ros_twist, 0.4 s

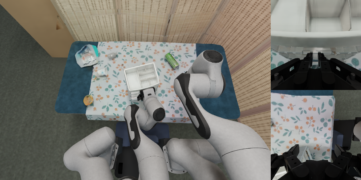R 333 -245 318, 0 -2 -100, -100 -1 0, 85. L 366 -14 141, 63 20 -76, 30 -95 0, 13. Camera 25 30 1059, 37 2 -93, 3 -100 -1

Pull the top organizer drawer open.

right_twist: {linear: {x: 0.000, y: 0.000, z: 0.000}, angular: {x: 0.00, y: 0.00, z: 0.00}}
right_gripper: {position: 0.085}
left_twist: {linear: {x: 0.000, y: -0.003, z: 0.001}, angular: {x: 0.00, y: 0.00, z: -0.01}}
left_gripper: {position: 0.035}
